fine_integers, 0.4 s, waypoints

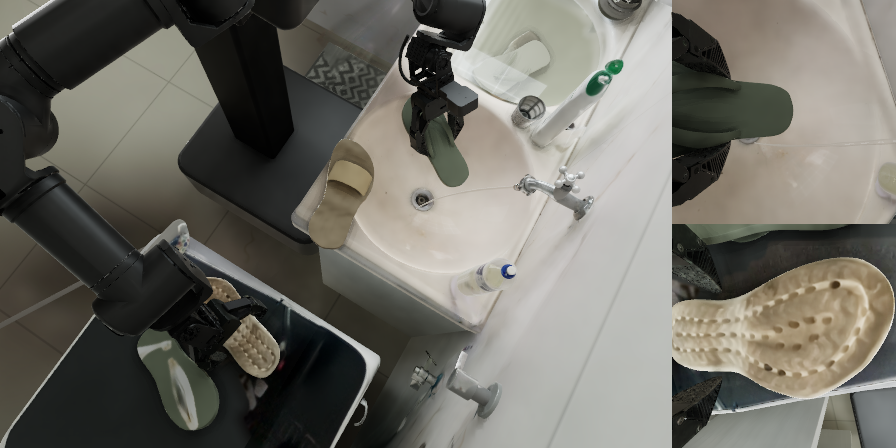R 225 -602 48, 31 3 -95, 20 98 9, 95. L 358 1 -3, 45 -21 -87, -45 -89 -2, 71. Camera 377 -528 996, -13 23 -96, 85 52 1
22529,-60195,4843,3068,28120,901,9460,35799,115,-330,28626,-6850,7597,7109

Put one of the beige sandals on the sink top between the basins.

22666,-60205,4726,3084,28131,897,6292,37781,-6260,-6498,25272,-12037,5202,5976
